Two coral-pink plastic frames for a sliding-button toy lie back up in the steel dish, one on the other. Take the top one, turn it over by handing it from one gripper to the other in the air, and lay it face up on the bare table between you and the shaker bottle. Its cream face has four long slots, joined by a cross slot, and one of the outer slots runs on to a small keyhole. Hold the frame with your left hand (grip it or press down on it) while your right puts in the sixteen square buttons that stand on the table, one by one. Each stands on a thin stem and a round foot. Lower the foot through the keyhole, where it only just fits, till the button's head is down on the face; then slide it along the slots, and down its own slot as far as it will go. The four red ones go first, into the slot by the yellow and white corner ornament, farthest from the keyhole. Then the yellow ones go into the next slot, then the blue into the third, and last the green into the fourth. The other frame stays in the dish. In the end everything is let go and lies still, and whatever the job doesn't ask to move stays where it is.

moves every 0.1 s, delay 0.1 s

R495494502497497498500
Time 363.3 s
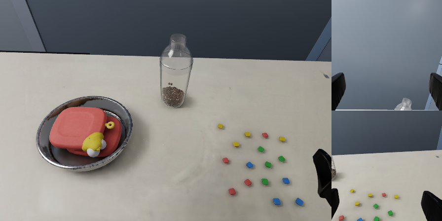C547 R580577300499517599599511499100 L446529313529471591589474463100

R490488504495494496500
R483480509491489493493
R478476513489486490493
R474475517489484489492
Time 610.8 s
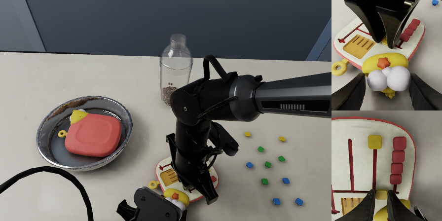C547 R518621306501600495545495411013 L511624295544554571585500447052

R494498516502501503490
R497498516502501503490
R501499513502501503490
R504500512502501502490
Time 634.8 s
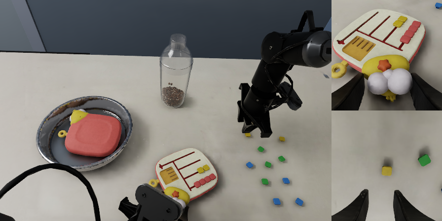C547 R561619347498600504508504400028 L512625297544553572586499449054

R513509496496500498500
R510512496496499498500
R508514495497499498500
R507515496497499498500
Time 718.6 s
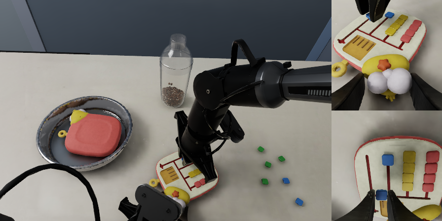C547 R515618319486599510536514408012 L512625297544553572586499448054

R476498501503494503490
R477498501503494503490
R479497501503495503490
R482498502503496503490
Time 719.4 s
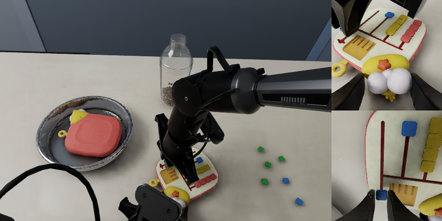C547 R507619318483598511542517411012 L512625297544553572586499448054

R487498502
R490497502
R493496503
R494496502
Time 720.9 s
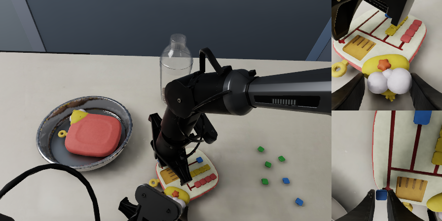C547 R503619319481597513543520412012 L511625297544553572586499448054

R501505497
R503505497
R503505497
R505505495
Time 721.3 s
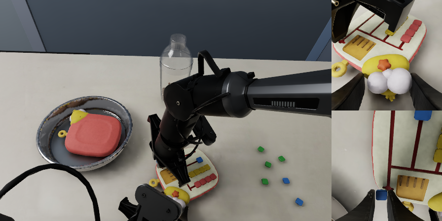C547 R503620319481597513542520411012 L511625297544553572586499448054

R506505494
R508504493
R507502493
R507501494
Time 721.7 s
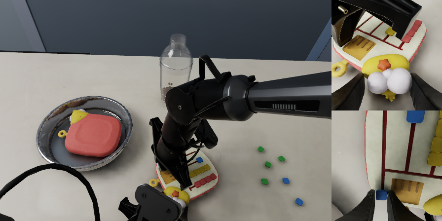C547 R504621317481597513541520411013 L511625297544553572586499448054

R507501494
R506503495
R505504495
R504504496494499493490
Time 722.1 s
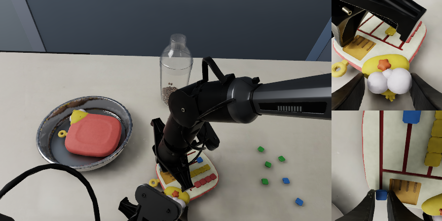C547 R504621317480597514541521411013 L511625297544553572586499448054

R504504497489499488490
R504504497485499484490
R506504498484498482490
R508504499488499487490
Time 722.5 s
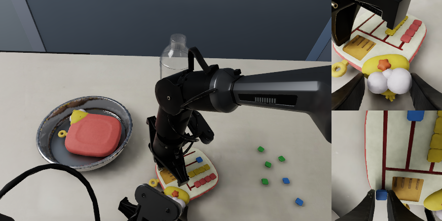C547 R503621318492600502543506410013 L511625297544553572586499449054

R510505500493499492490
R512505500496500495490
R512505501498500496490
R512505500498500496490
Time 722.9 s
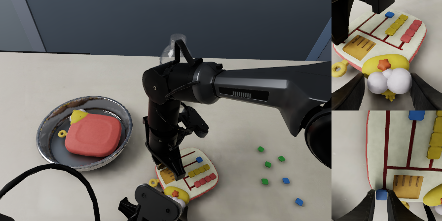C547 R503621318495600498544500410013 L511625297544553572586499449054

R512505500498500496490
R512505500498500497490
R511505500498500497490
R511505500498500496490
R511505500498500496490
R510505500498500497490
R508504500
R506503501
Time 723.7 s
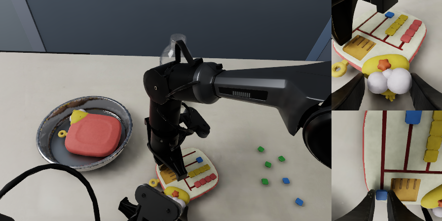C547 R505622318497600496543497410013 L511625297544553572586499448054

R505501501
hold
R500501498
R499501498
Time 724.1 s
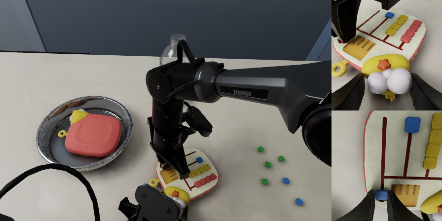C547 R506622319498600496544497410013 L511625297544553572586499448054

R499501498
R500500498
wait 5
R502500500
R504498503
R508498505
R512498507
R514498507
R515498507
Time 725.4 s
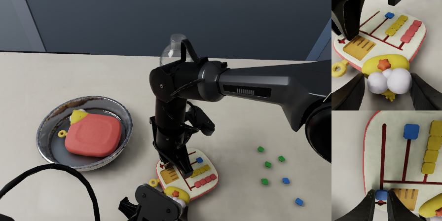C547 R508622320498600496544497410013 L512624297544553572586499448054

R513498505
R512498504
R510497503
R510497502
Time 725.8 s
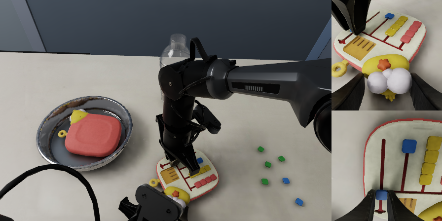C547 R511622321498600496544497410013 L512624297544553572585500448054

R509497501
R508497502
R506497500
R504497499
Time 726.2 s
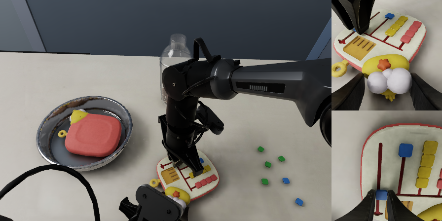C547 R513622320498600496545497411013 L512624297545553572585499448054

R502497497
R500497496
R498497495
R496497495
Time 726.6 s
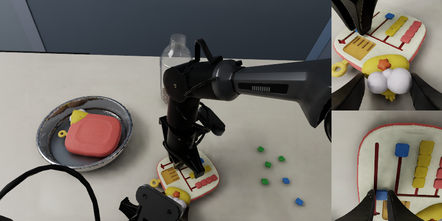C547 R513622319498600495545497411013 L512624297545553572585499448054

R497497496
R497497496
R497497497
R497497498
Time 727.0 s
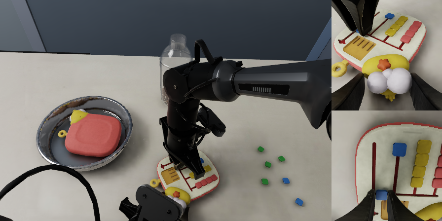C547 R513622319498600496544497410013 L512624297545553572585499448054

R497497498
R497497498
R497497499
R498498500
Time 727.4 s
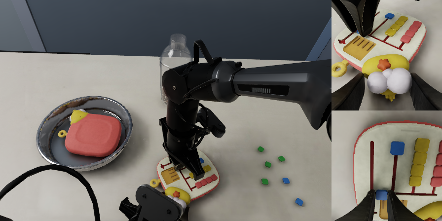C547 R513622318499600496544496410013 L512624297545553572585499448054

R498498500
R498498500
R498498500
R498498501
R498498501
R498498501
R498499502
R498499502
R499499502
R499499499
R500499496
R502499493
R503499491
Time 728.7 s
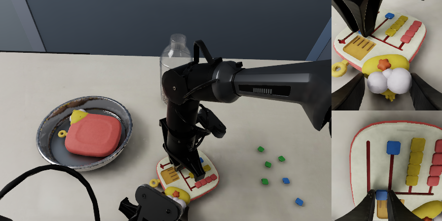C547 R514622317499600495544496410013 L512624297544553572586499448054

R503498492
R502497493
R499498499
R496497505
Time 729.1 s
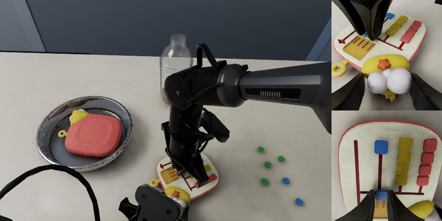C547 R515621314500600495544496410013 L512624297544553572586499448054

R494497509
R493497511
R494497512
R496497512 L502500498
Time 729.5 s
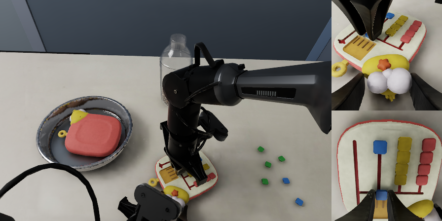C547 R514621315500600494544494411013 L511624297544553573586499449054

R499498512 L503500498
R502498512503501502490 L503500498
R504498510503501502490 L502500499
R507499509503501502490 L502500499
R509500507502501502490 L502500499
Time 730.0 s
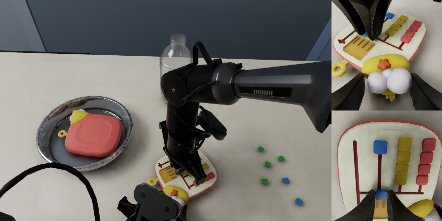C547 R514622315500600494544494411013 L511624298543553573586499449054

R509500507
R508500507
R507500507
R506500507
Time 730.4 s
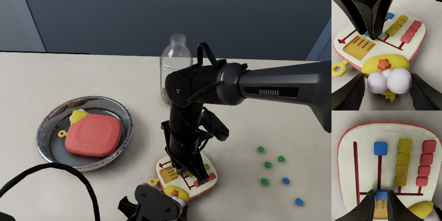C547 R515622315499600494544495411013 L511624297544553573586499449054

R506500507
R506500508
R505500507
R504500507
R504500507
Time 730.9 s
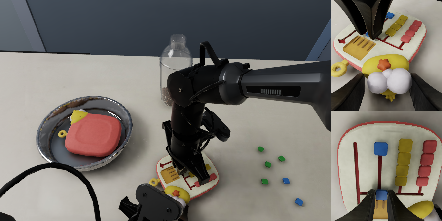C547 R515622315498600494544495410013 L512624297544553572586499448054

R503500506
R502500502
R497500499
R496500498
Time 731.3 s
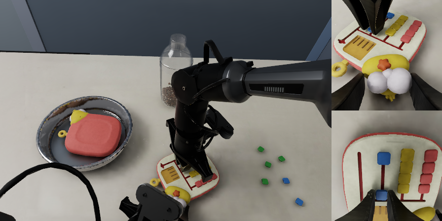C547 R517622317499600495543496410013 L512624297544553572586499448054

R496500498
R497500498
R497500498
R498500499
R498500499
R498500499
hold
R505500501
R512500504
R521501508
R530502512
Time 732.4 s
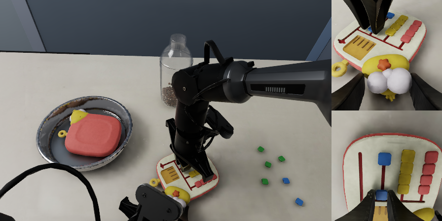C547 R518622318498600496545497411013 L512624297544553572586499448053

R527502512
R522501509
R515501505
R512501503
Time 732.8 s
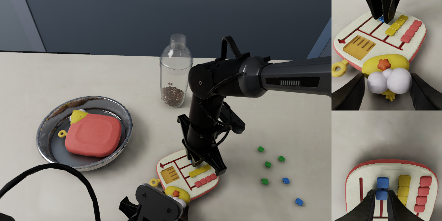C547 R524622321498600495544497410013 L512624297544553572586499448053

R507501501
R503501499
R502501499500501499514
R501501499500501499510
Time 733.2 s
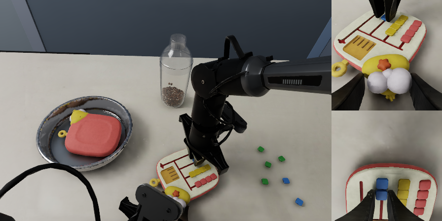C547 R525622321498600495544497410014 L512624297544553572586499448053

R502496499500501499507
R503491499
R514491500499504499500
R525494502499508499500
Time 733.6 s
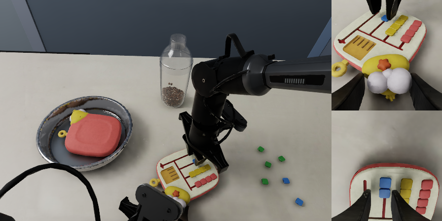C547 R525620322497600497545499411022 L512624297544553572586499448053

R538498501499511498506
R548501500499514498506
R543502499499512498500
R543502499499512498500
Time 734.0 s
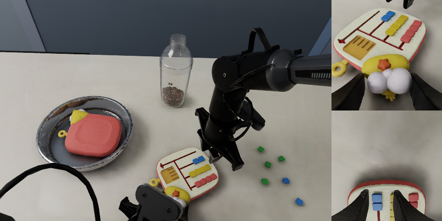C547 R537618323497600498534499406028 L512624297544553572586499448053

R544503497499511498500
R544504495499510499500
R546504492500510499500
R546505490500509499500
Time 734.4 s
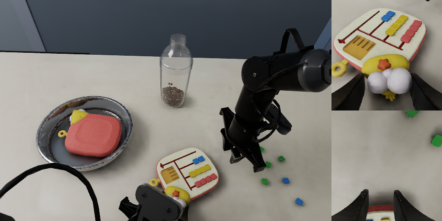C547 R550619323498600499523500403028 L512624297544553572586499448053

R547505489500509499500
R534504491499506499500
R533504488499506499500
R536504485499506499500
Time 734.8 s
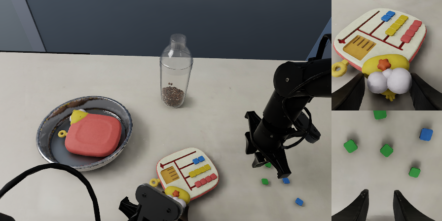C547 R561619321498600501515501401028 L512624297544553572586499448053

R540504482499507499500
R534504484499506499500
R528504484499505499500
R524504484499505499500
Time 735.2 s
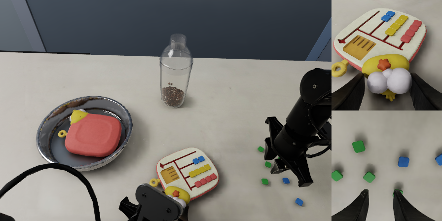C547 R571619317499600501509501400028 L512624297544553572586499448053

R522504485499504500500
R519503486499504500500
R515503488499503500500
R511503490498503500500
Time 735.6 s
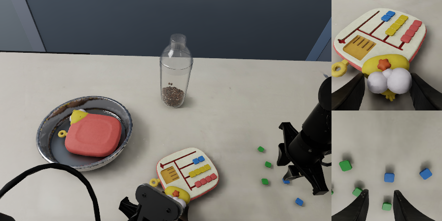C547 R577620314499600502505502400028 L512624297544553572586499448053

R507506492
R505509493
R503511494
R503513494
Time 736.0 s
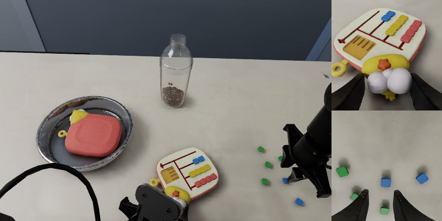C547 R579620313499600503504503400028 L512624297544553572586499448053

R503513493
R503511492497501500500
R502508492497501500500
R502507492497501500500
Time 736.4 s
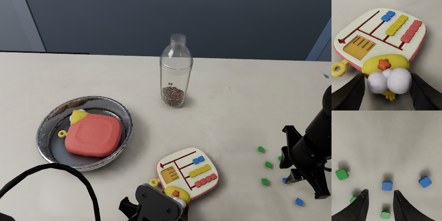C547 R579622313499600503504503400028 L512624297544553572586499448053

R502506492496501500500
R502506492496501500500
R502505494497501500500
R501503496
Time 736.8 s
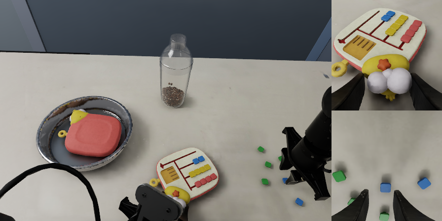C547 R579623312499600502503502400028 L512624297544553572586499448053

R501502498
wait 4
R500504500
R500509500
R500508500
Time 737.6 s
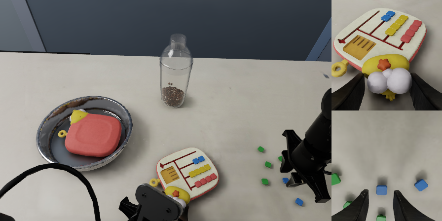C547 R580624312499600500503500400028 L512624297544553572586499448053

R500504500
R500501500500500500472
R500500500500500500472
R500500500500500500486
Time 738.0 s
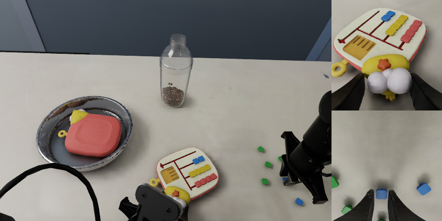C547 R580626312499600501503501400013 L512624297544553572586499448053

R500500500500500500488
R500500500500500500488
R500500500500500500488
R492491505500498500490
R485482510501497501490
R473481516502495502490
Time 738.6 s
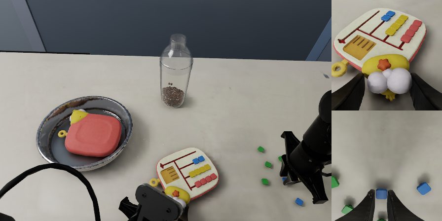C547 R579625313499600500504501400012 L512624297544553572586499448053

R464483520503494502490
R458486522503494503490
R466490517502496503490
R465493513501497503490
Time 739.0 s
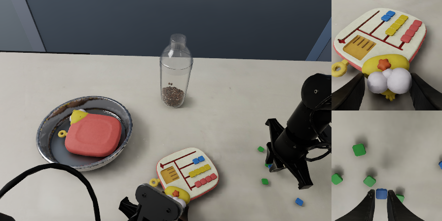C547 R568621319498600504512505401012 L512624297544553572586499448053

R461493511501496503490
R455492513501495504490
R464493510501496503490
R463493507501496503490
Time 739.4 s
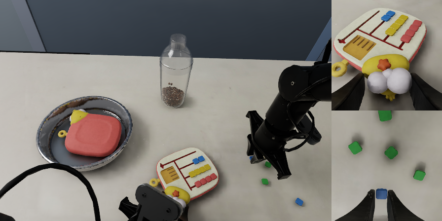C547 R557619324495600506517507402012 L512624297544553572586499448053

R459493505501496503490
R453492505501495504490
R465493503501496503490
R464493501501496503490
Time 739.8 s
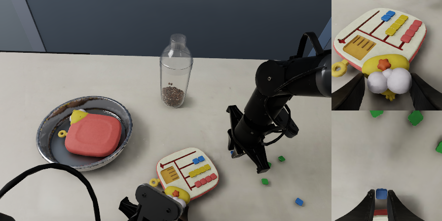C547 R545618326492599508523509403012 L512624297544553572586499448053

R460494500501495503490
R455494500502494504490
R453495498502494504490
R451496496502494504490
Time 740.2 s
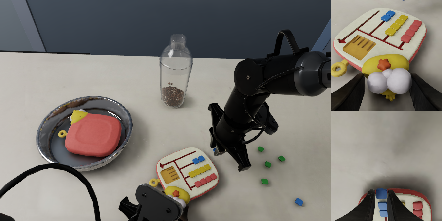C547 R534617326490599509529512405012 L512624297544553572586499448053

R456497497502495504490
R455497495503495505490
R455497494503494505490
R461497495503495505490
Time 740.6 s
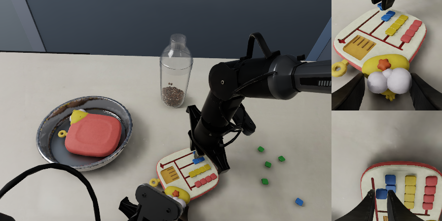C547 R522618323487599510536514408012 L512624297544553572586499448053

R464497495503495504490
R468497494502496504490
R469497494502496504490
R473496495502497504490
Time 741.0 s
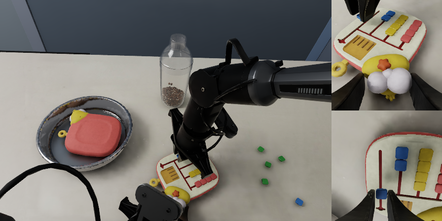C547 R513618321484598511541516410013 L512624297544553572586499448053

R480496497502499503490
R482497498501500503490
R483498498
R483498498
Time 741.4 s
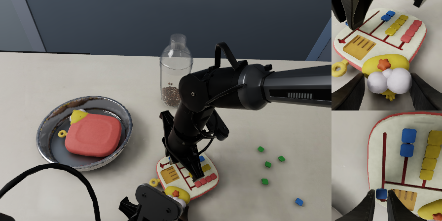C547 R510618320483598511542517411013 L512624297544553572586499448053

R483498497
R484498497
R484498497
R486498498
